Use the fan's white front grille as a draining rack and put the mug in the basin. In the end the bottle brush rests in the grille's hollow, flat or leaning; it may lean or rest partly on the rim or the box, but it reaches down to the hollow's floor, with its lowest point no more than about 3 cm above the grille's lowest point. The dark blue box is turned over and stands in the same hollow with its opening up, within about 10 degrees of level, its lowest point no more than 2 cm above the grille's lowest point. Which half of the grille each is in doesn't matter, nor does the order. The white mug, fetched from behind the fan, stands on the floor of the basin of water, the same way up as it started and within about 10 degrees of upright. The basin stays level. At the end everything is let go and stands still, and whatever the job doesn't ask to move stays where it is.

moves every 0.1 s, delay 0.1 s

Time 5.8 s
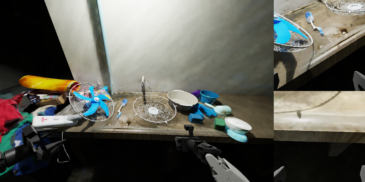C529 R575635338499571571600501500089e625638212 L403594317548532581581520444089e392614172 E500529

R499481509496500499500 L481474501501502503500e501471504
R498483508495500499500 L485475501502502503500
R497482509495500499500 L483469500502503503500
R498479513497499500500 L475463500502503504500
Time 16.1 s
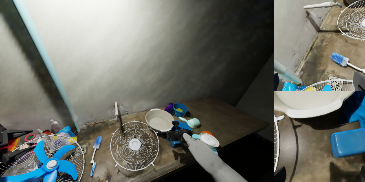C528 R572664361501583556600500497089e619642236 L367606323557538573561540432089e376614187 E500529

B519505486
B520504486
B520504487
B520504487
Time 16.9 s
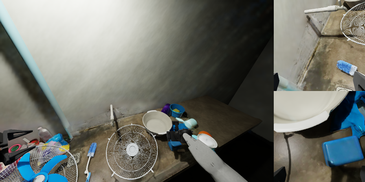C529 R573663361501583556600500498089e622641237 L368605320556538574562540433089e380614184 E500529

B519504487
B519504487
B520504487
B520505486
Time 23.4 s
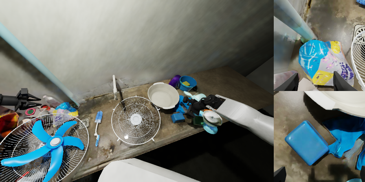C552 R599658332477594523549491587089e659574228 L331628331542582539550516415042e363595217 E515552

R500497501499488498500 L478510494494499504500
R499497501499488498500 L478509494495499504500e498496510
R499498498498484498500e497503506 L474512494494500504500e497496513
R500497500499489498500e497506503 L479510495495499503500
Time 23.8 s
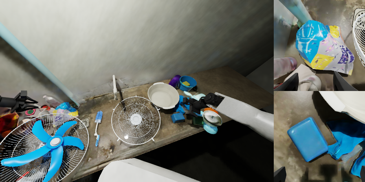C552 R600656332476596515528492596089e658572231 L319635326535589531550510414042e361592220 E515552

R498501500499489498500 L479508498496499503500
R498507491496484498500 L474510498495499504500
R498503495497488498500 L478508498495499503500
R499496502499489498500e496504506 L479508498495499503500
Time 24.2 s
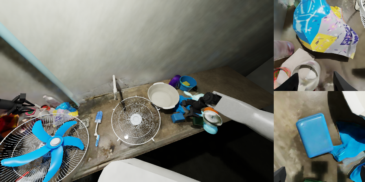C552 R599659329477597506511496599089e657573233 L311640325531592525551506414042e360589225 E515552

R500494502499484498500e496506507 L474511498495499504500
R498500498498488499500 L478507499496499504500
R498510492496489498500 L479506499496499504500
R498509494497487498500 L478508499496499504500e498493519
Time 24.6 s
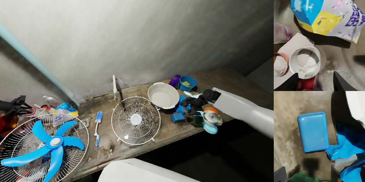C552 R599659329479598500493498600089e656574235 L302645323526595519552503414042e358586231 E515552

R499505498498488498500 L478508498496499503500
R498507501499494499500e495510503 L484503501498499502500
R499511503e495513500 L487502501498499502500
R498518498 L489501502498500502500
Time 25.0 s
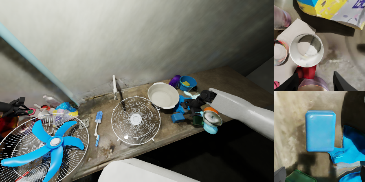C552 R600659331480598500485497599089e655576237 L296648322523596515553501415042e358585235 E515552

R498522491 L491501502
R499514495 L492500502499500501500
R500508500 L493499501
R499507501 L494499501499499501500
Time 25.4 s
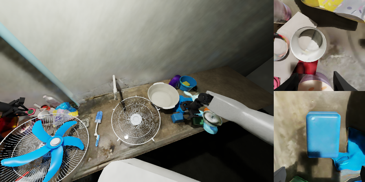C552 R599667328480598497485500599089e654579237 L293649321522597513553499415042e357583238 E515552

R499508500 L495500501
R499508500 L495500502499500501500
R499507499 L495499501
R499504499e498506497 L498497503
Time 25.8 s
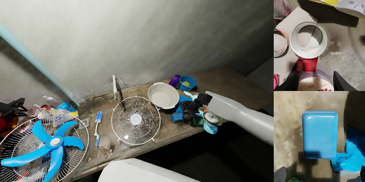C552 R599669329480598497485500599089e653580237 L291650321521597511553498415042e357582240 E515552

R499501499e499505497 L499497503
R498502496 L500497502
R499502497 L500497502
L500498501
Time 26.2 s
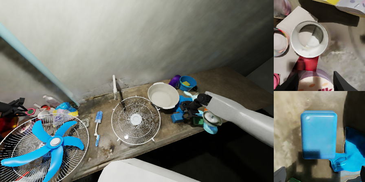C552 R599669329480598498485499599089e653581237 L291650321521597511553499415042e357582241 E515552

R500501498
R499501498 L500498501
R499501498 L500498501
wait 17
Le496490497
Le493481495
L498498497e491475496
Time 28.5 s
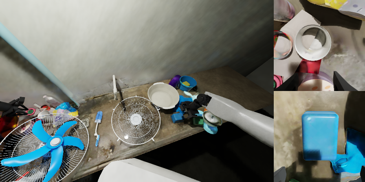C552 R599669329480598497485500599089e653582237 L292649323521597514553501415042e356578240 E515552

L497499495e492476497
L498500495e493477498
L498500495e494477499
L498500495e495479500
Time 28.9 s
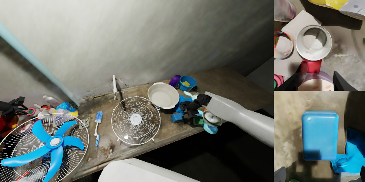C552 R599669329480598497485500599089e653582237 L292649323521597514553501415042e354572240 E515552

L499500495
L499500496
L499500497
hold
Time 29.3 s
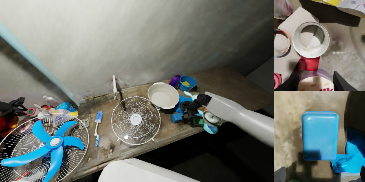C552 R599669329480598497485500599089e653582237 L291649322520597512553499415042e353568240 E515552

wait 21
R499512499 L502509498500507502500
R497527498500501501500 L505519497499515505500
R495536496 L506525495498519506500
R493537493499501501500 L507522499498519505500e504514503
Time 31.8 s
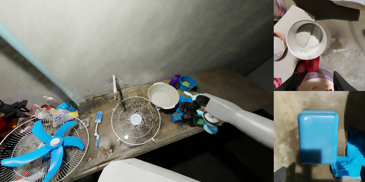C552 R599677329480598498486499599089e651585238 L292657320518598508538501408042e353569240 E515552

R492532496 L507520501498519505500e505518503
R493528499 L509522504500521505500e506520502
R493526500 L510529503500522505500e506518502
R493526500e489517502 L510530499499519503500
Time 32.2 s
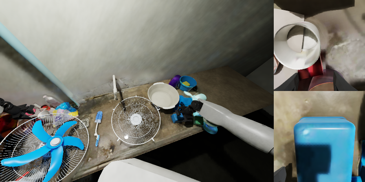C552 R596690328479598498486499599089e648590239 L294666319511599501512499401042e354573241 E515552

R495516499e492513500 L505523502500510501500
R496507498 L501516504
L499510509e506513507
R500496503 L500502510e504509504
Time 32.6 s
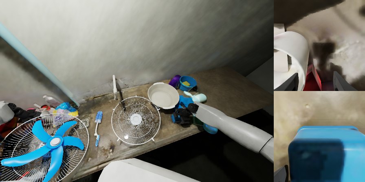C552 R595696326479598496486501599089e646594239 L295676318510600499503499400042e356578244 E515552

R500496503 L501504507
R500497503 L500507502
R500497503 L499509498
R500496503 L500507501
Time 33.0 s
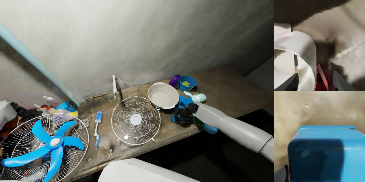C552 R595695326479598497486500599089e646594239 L295679317510600498503498400042e357581245 E515552

R501496502 L500505504
R501496502 L499505503
R501497502 L500504503
R500497503 L501503502
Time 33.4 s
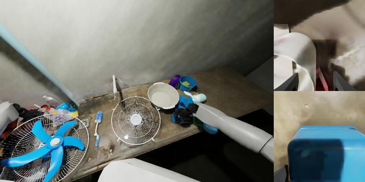C552 R595695326479598497486500599089e646594239 L295681319510600499503499400042e359583247 E515552

R500497502
R500497502
R501497502 L499498500
R500497502 L499498500
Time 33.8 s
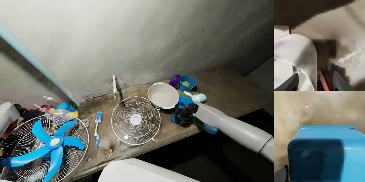C552 R595695327479598497486500599089e646594239 L296682319510599500503499400042e359584247 E515552

R500497502
R500497502
R501497502
R501497502
R500497502
R500497502
R500497502
R500497501
R500498501
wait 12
R501499499500500500460 L500499500500500500460
R501498500500500500460 L500499500500500500460
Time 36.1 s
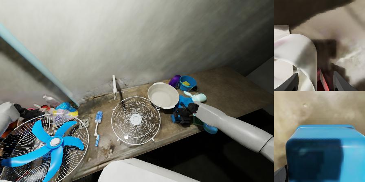C552 R595695327479598497486500599075e646594239 L296682319510599500503499400028e359584247 E515552

R500498500500500500460 L500498500500500500473
R499499500500500500460 L500498500500500500493
R500499500500500500460 L500499500500499500494
R500499500500500500460 L501499501500499500494
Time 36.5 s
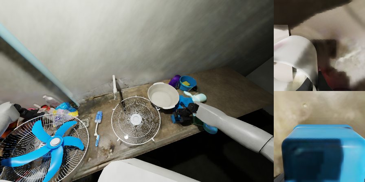C552 R595695327479598497486500599070e646594239 L295682319510600500503499400006e359584247 E515552

L501499501500500500494
hold
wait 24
L500480500
L500463500
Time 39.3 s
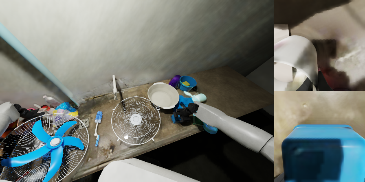C552 R595695327479598497486500599070e646594239 L296681319510599500503499400006e358583246 E515552

L500449500e485469475
L496436499e487473472
L498428501e490479469
L501423502e493486468
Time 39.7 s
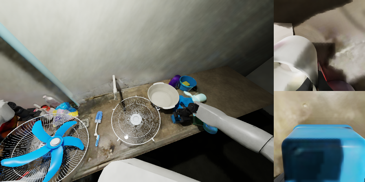C552 R595695327479598497486500599070e646594239 L296668320511599500504500400006e356579240 E515552

L501422498e495493469
L500425495e498499472
L507433495500499500494e501505475
L514444497501498499494
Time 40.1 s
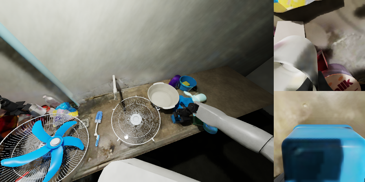C552 R595695327479598497486500599070e646594239 L297642319510599499504499400006e355579233 E515552

L527459502503494495494
L535468502503491491494e506516485
L542467502504490490494e508518484
L546467506506489490494
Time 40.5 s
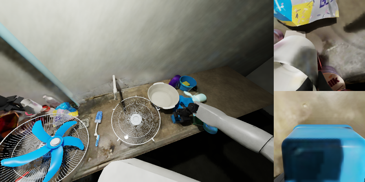C552 R595695327479598497486500599070e646594239 L311629319521598504518500402006e357583226 E515552

L550466507505490490494
L548466505503490490494
L548465506505490490494
L548466505504490490494
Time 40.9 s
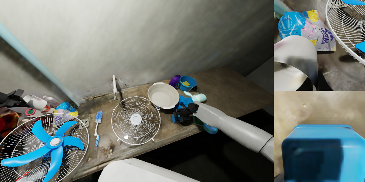C552 R595695327479598497486500599070e646594239 L329618322532594513531502405006e359587220 E515552

L542474503503492492494
L536479503502493493494
L532482503502493494494
L533480505503493493494
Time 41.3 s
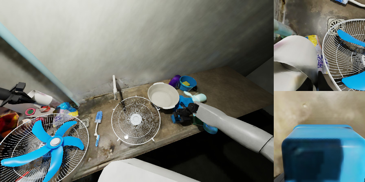C552 R595695327479598497486500599070e646594239 L346610323540590518543499410006e361589215 E515552

L535480506504493493494
L535480508504493493494
L534481507504497495494e501500495
L535482508503501496494e499496498
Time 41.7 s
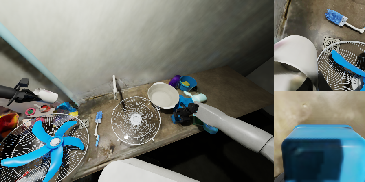C552 R595695327479598497486500599070e646594239 L359604326546585525550499413006e362591213 E515552

L535483507502503497494
L535486507502504497494
L537487508502504497494
L537486510503503497494
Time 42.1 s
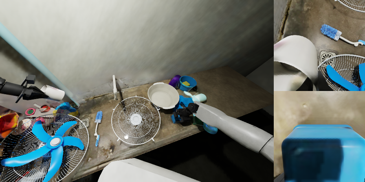C552 R595695327479598497486500599070e646594239 L373602327550583523546497411006e362592214 E515552

L538485511503503497494
L538486510503503496494e497495506
L538488510503503496494e497494507
L537490509502504497494
